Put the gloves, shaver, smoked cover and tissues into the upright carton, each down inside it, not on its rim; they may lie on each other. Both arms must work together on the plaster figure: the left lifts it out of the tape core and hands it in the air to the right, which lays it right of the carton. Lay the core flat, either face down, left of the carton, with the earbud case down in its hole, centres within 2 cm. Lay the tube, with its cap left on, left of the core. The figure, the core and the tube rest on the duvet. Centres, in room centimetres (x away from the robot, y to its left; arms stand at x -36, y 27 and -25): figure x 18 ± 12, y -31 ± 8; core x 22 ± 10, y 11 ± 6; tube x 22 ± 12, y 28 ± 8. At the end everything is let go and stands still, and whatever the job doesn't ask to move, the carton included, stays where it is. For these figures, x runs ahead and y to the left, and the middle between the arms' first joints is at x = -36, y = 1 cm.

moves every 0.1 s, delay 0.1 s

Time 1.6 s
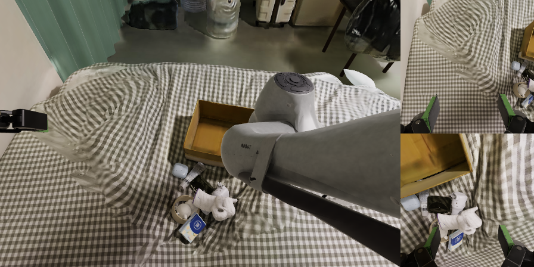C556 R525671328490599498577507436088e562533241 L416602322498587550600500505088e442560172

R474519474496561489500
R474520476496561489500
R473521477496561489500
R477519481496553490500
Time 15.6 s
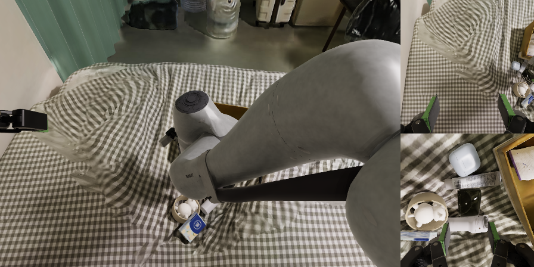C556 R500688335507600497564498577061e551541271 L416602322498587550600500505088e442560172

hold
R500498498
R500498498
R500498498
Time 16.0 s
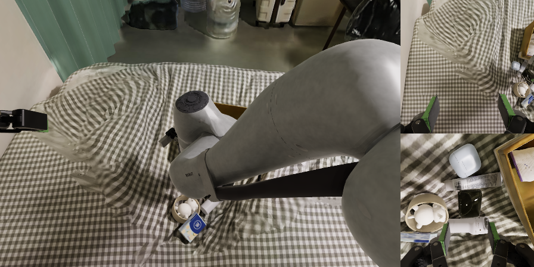C556 R500689335506600497564498576061e550542272 L416602322498587550600500505088e442560172

R500498498
R500498499
R501498499
R501498499
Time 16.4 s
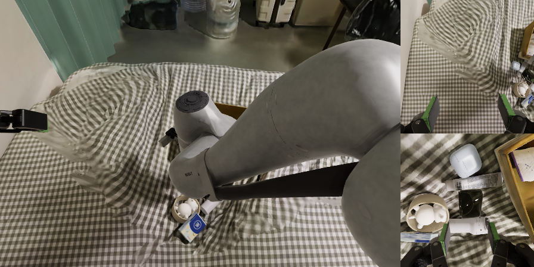C556 R499689335506600497565499576061e550542273 L416602322498587550600500505088e442560172

R501498499
R503513499
R505528499
R506543498
R508554498
R506552498
R504544499
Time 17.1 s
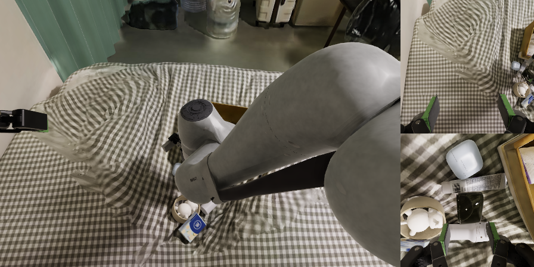C556 R501699334505600497564499577061e549545278 L416602322498587550600500505088e442560172

R501535500
R500528503
R499520504
R499514504
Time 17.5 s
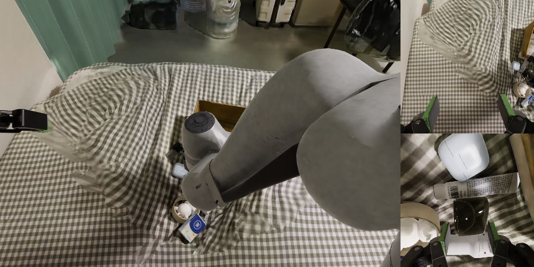C556 R502707333505600496564500577061e547549284 L416602322498587550600500505088e442560172

R499510504
R500508503
R500508503501501498460
R501508503501501498460
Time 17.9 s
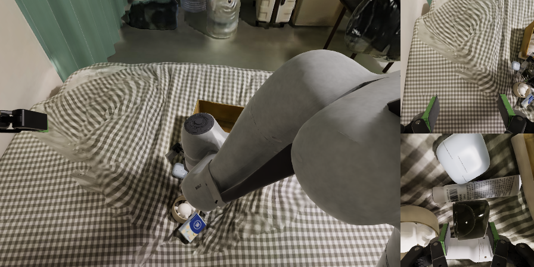C556 R502707333505600496564500577059e546550285 L416602322498587550600500505088e442560172

R500508502501501498460
R500507501501501499460
R500507501500500499460
R500507501500500499460
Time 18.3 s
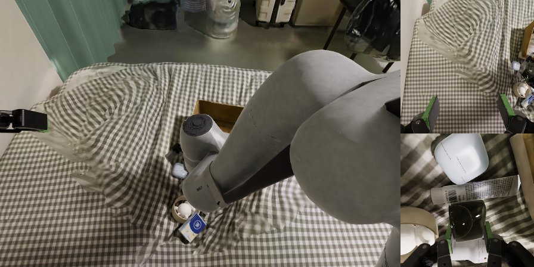C556 R502707334506600497564499577047e546550285 L416602322498587550600500505088e442560172

R500507501
R500507501
R500507501
R500507501
R499494502
R499481502
R499461502
R500443501
R502434498
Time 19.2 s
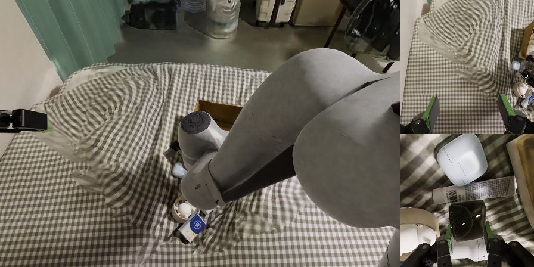C556 R500702335506600497565498576047e547548281 L416602322498587550600500505088e442560172

R506432496
R508451493
R510472491
R510489489
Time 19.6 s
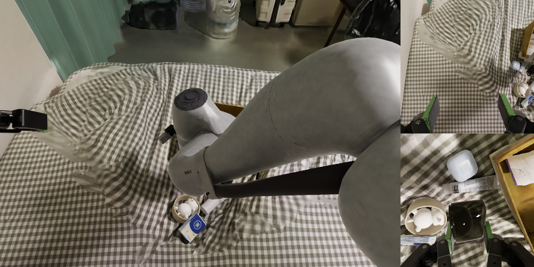C556 R499686337507600499565496576047e550542272 L416602322498587550600500505088e442560172

R509498488
R507500490
R506499491
R505497493
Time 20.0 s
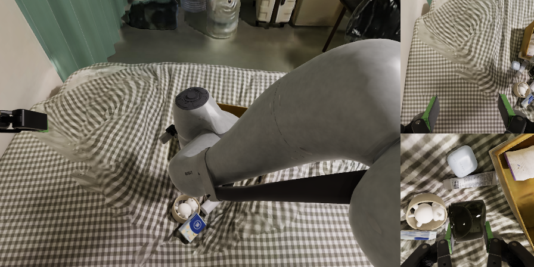C556 R500686335507600498565498576047e551541270 L416602322498587550600500505088e442560172

R504496496
R503496497
R501496499
R500498499
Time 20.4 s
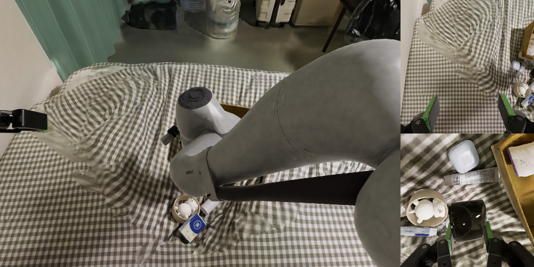C556 R501686334507600497564498577047e551540269 L416602322498587550600500505088e442560172

hold
hold
hold
hold
